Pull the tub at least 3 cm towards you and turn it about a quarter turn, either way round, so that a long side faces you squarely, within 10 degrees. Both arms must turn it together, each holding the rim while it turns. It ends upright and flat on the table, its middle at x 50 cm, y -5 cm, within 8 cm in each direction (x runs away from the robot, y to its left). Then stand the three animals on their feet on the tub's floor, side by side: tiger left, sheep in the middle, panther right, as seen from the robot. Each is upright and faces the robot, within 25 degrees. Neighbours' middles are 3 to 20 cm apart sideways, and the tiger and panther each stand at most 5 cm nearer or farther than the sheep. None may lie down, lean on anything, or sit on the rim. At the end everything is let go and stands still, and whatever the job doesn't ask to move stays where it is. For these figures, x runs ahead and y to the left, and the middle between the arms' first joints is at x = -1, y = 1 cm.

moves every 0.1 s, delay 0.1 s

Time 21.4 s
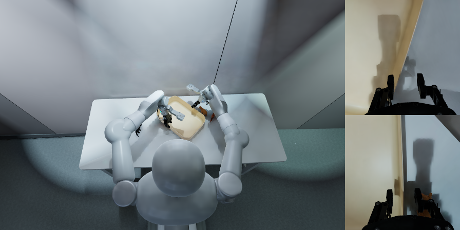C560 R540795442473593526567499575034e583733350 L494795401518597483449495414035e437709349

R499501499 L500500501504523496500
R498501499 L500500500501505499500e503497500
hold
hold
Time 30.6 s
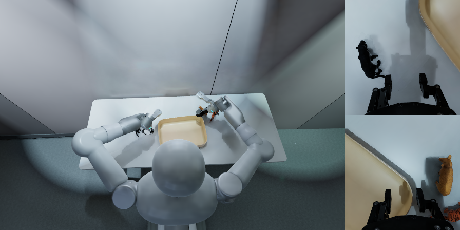C560 R548792422460588526571511570039e610730334 L454797392489597523585521451043e408694332

R511500502499507499500 L479504506503493502500
R511500502499508499500 L479504506504492502500e485518497
R514500503498514500500 L471504510506488503500e480523495
R512501501498511500500 L478506505504490501500
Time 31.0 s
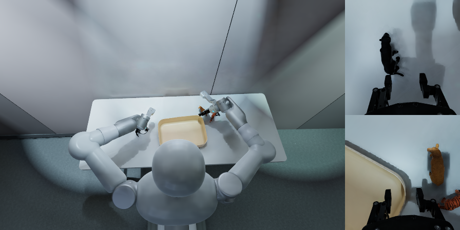C560 R553793422465589530581512558039e612730333 L443798395482594528589528464043e403698330

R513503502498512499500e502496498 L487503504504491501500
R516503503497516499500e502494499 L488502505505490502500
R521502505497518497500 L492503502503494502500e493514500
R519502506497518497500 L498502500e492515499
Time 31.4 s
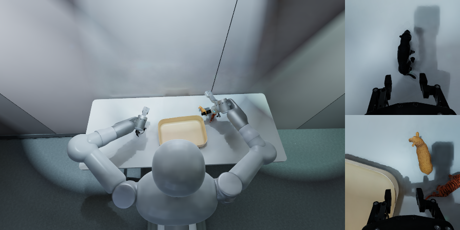C560 R561794423475591533593513535039e613730332 L436799397474591531592533479043e400702329

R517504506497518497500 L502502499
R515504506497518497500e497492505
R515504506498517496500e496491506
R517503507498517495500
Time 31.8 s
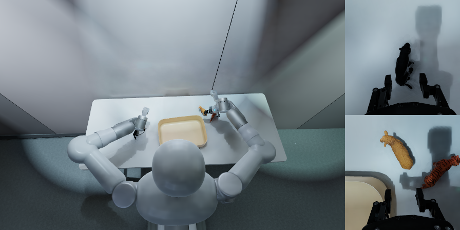C560 R566796425486593533599511512039e612730333 L436800397475592531592532479043e399705329

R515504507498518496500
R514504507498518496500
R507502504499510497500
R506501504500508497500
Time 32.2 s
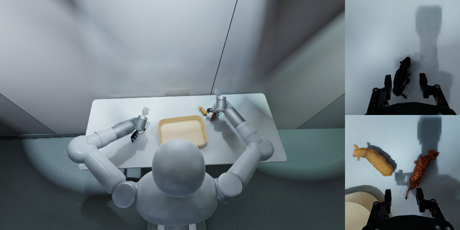C560 R572798427499595532599505488039e609729336 L436800397475592531592532479043e399705329

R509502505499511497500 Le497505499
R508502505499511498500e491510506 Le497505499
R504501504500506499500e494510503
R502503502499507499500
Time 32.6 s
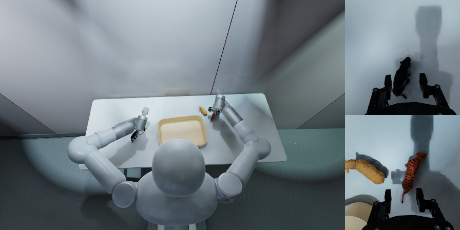C560 R576798429507595531597501475039e606730338 L436800397475592531592532479043e398706329

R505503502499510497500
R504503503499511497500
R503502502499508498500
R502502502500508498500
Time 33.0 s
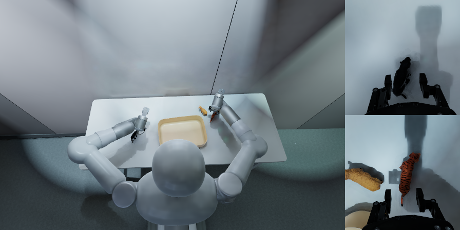C560 R578799430514595528593498462039e603732340 L436800397475592531592532479043e398706329

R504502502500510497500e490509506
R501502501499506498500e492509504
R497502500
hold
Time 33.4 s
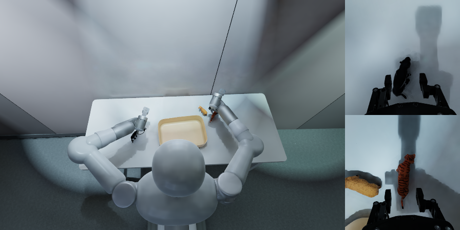C560 R579800431519595526588495454039e600734341 L436800397475592531592532479043e398706328

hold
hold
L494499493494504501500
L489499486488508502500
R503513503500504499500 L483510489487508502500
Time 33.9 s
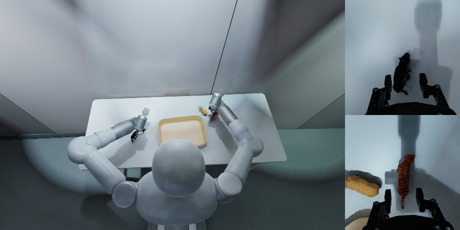C560 R578800431519595526588495453039e600734342 L435800394475593526591532472043e398707328

R506525506499508498500 L480523491488507501500
R503523504498506499500 L484522492491504501500
R504522505e488515503 L490522498496501501500e504505505
R507526507e489518501 L493526504e506507507
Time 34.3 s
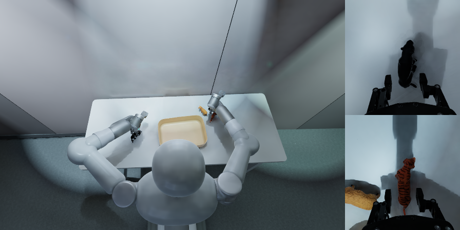C560 R580807433523594524585493447039e596737344 L429807391476596515587528460043e397709328

R504527503 L494524503
R503518502 L496518501
R502509502 L498510501
R501505501 L499505501
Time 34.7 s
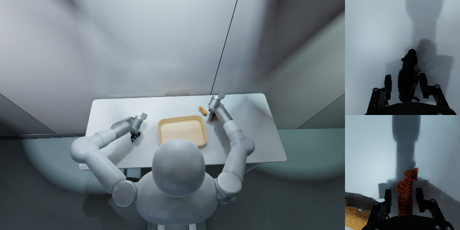C560 R582815435522595524584493447039e592742344 L427815392475596514587528460043e398712330

R500502501500500500461 L500502501500500499460
R501501500500500500461 L501501501500500499460
R500501500501500500474 L500500501500499500470
R500501500501500500475 L500500501500499500475
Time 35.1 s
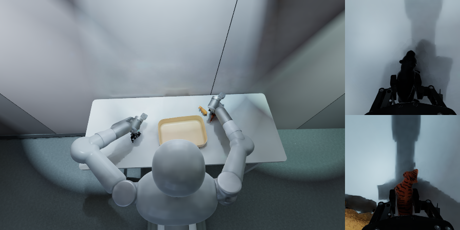C560 R582816435522595524584494447026e592742344 L426816392476596514587528460027e398713330

R501501500500500500475 L500500501500500500475
R501501500500500500475 L500500500500500500475
R500488500 L500487500
R500476500 L500475500
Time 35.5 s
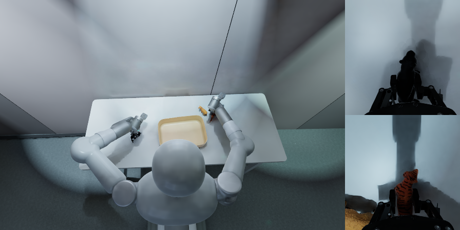C560 R582816435522595524584493447026e592742344 L426815392476596514587528460027e398712330

R501460502e505493499 L501461502
R501452503e506486500 L501453501
R504463503504498503490 L500462504501505498490
R512473503507495505490 L498475506501510496490e490490486
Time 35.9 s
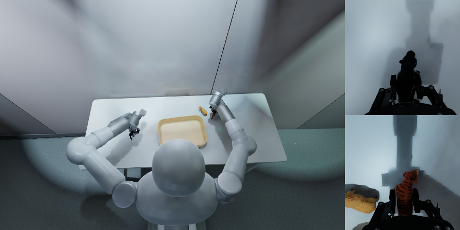C560 R582802434521595524585494447026e595739343 L427801392476596514587527459027e397706327

R523488500507494506490 L498490505500511494490e489499488
R525496500506495506490 L497495505500510495490
R523500498505496505490 L498500503500508495490
R518499499505496504490 L499500502500506497490
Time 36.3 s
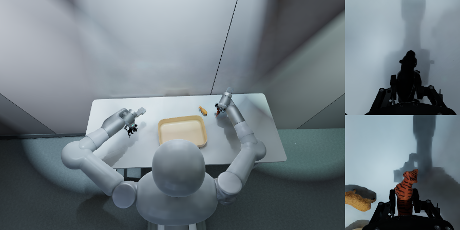C560 R590797435511593534589506454026e606737337 L426796395485597518581522446027e393705322

R515499499504497504490 L500500500499504498490e502490498
R512499499504497504490 L500500501500503498490e504486499
R510499500503498503490e507507491 L497498503501503499490
R509499499502498502490e504508493 L498499501500503499490
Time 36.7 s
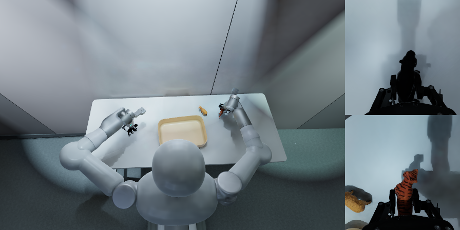C560 R595797435504592540590514459026e611737332 L426796395490598519578519441027e393703321

R505500500502498502490
R506499500503498503490 L499499500499516503490e505488501
R506499500504497504490 L499499501498531506490e509482501
R508499499504497503490 L500499498497528506490
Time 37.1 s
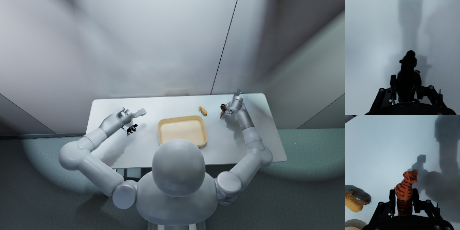C560 R598797435497590544591521464026e613739329 L425796396492598520560521423027e394699321

R505499499502481492490 L500500497496531507490
R501499500501464482490 L500500499496541509490
R498498500501459480490 L499499498496544509490e500497499
R500497500501458479490 L498499498496544509490e493506497
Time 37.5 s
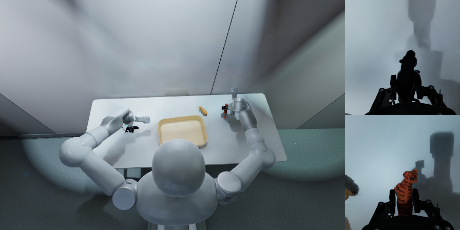C560 R599798435496589545600506497026e615737328 L425796396491598519516520403027e398693322

R501497498501455477490 L502501498497524504490
R501497498501451474490e504465501 L502500499499505501490
R502498496500448472490e502468501 Le492512498
R503498495500449473490e501474501 Le489515497
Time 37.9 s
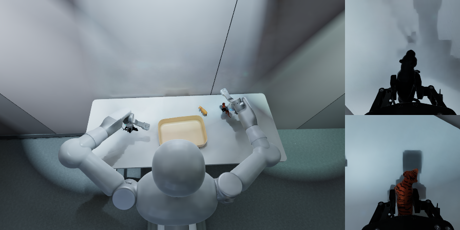C560 R598798436496589546576473559025e616727329 L425796396490598519485517403027e396695321

R503498497500455476490 L502502499
R503497499501458478490
R500497501502458479490
R500497501501459479490 Le490517496
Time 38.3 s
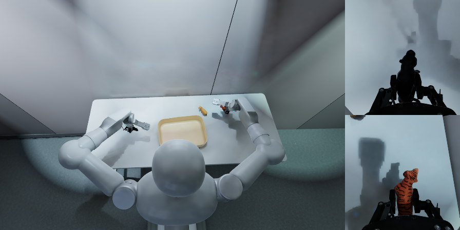C560 R599798435496589545520456588025e616720329 L426796396491598519486517402027e395698321

R500498500500477488490 Le490517497
R500497501501495497490 L501501498
R500498501 L499499500
R500498501 L498499501
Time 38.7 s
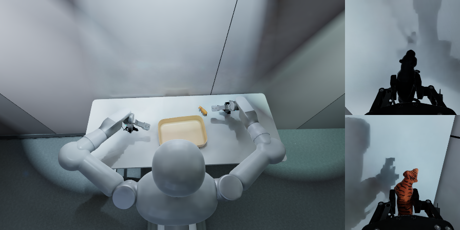C560 R599798435496589545489455589025e616718329 L426796395491598518486517402027e393701320

R500498501
R501498501
hold
hold
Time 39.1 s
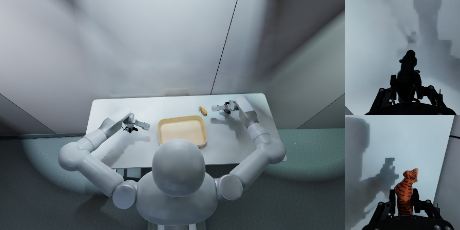C560 R599797435496589545489455588025e616718329 L426796395491598519486517403027e392702320

hold
hold
R492498496497495500490
R485497492494491499490
R475494490494489499490
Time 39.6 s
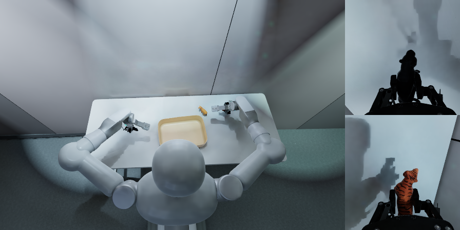C560 R597797434495590542484457589025e616718329 L425796395491598519486517403027e392702320

R469493487494489499490
R466493485494489499490
R465493485495489499490
R466493485495489499490
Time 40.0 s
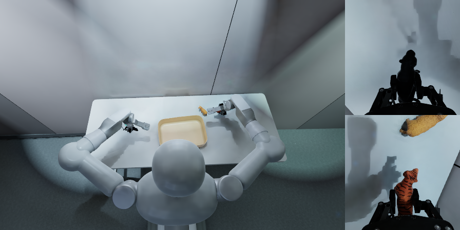C560 R586795428491594533470465589025e614715331 L425796395491598519486517403027e392702320

R466493485494489499490
R476495490496492500490
R475496490497492500490
R471496486495491500490
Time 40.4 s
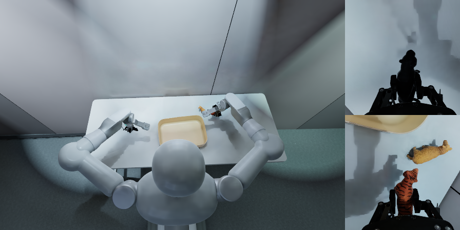C560 R574792421488596525457472586025e612713333 L425796395491598519486517403027e392702320

R464494484494489500490
R476495490497492500490
R476496490497492500490
R471497485495490500490
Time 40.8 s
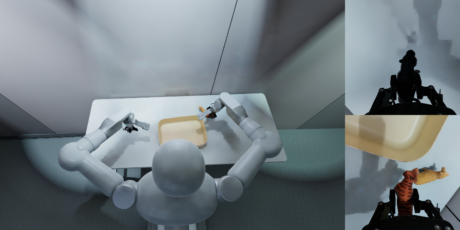C560 R564791416486597518448477582025e609711335 L425796395491598519486517403027e392702320

R464496483495488500490
R477497490497493500490e490488506
R477498489497493500490e488487507
R474498486496490499490
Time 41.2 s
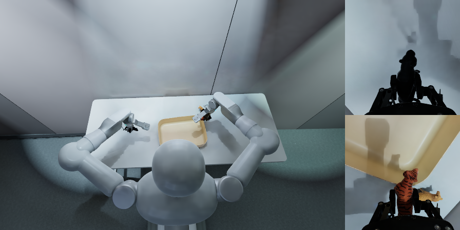C560 R553790410484598510438482576025e605709338 L425796395491598519486517403027e392702320

R466498483495488500490
R478499489497492500490
R478500489497492500490e487490506
R473501484496490500490e482488508
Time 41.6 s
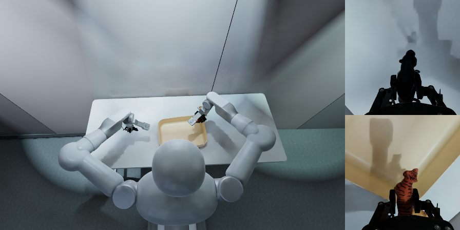C560 R543789405483599503428486568025e600706341 L425796395491598519486517403027e392702320

R468500484496488499490
R481500490498492500490
R480501489498492500490
R473503484496490500490e480491508
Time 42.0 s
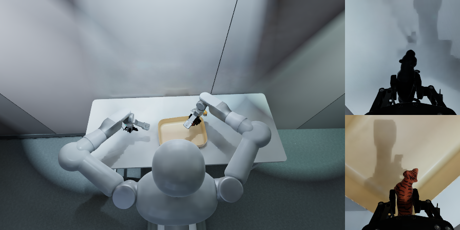C560 R534789399484599496420489559025e594703344 L425796395491598519486517403027e392702320

R465504480495487500490e473489510
R482502491498493499490
R482502491498493500490
R475503486497490500490
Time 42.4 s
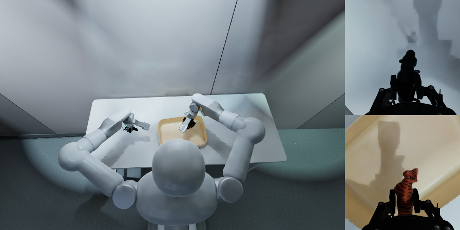C560 R524790393485598489413491548025e586701346 L425796395491598519486517403027e392702320

R467505480496487500490e472494508
R467506481497487500490e469492507
R470506483498488499490
R469505482497488499490
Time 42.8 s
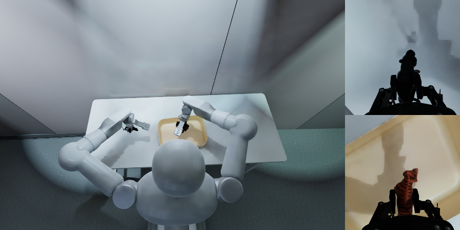C560 R512792386487598483406493533025e577700349 L425796395491598519486517403027e392702320

R468506481496486500490
R467507481495484500490
R478506487497489500490e471499503
R486518491498491500490e476503503
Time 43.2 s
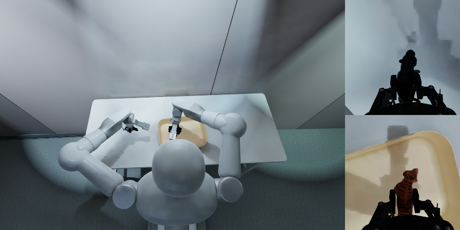C560 R500794378491597476401495514025e566702351 L425796395491598519486517403027e392702320

R494528496499490498490
R493527494497493499490
R495529495498497500490
R499533499
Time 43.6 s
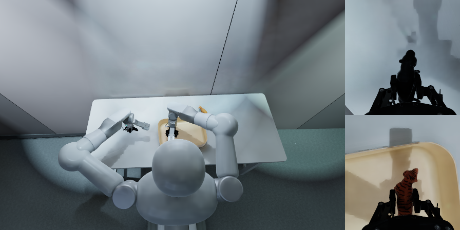C560 R496805377495596474400495503025e558707353 L425796395491598519486517403027e392702320

R500530497
R500522497
R499514498
R499510498e502513502
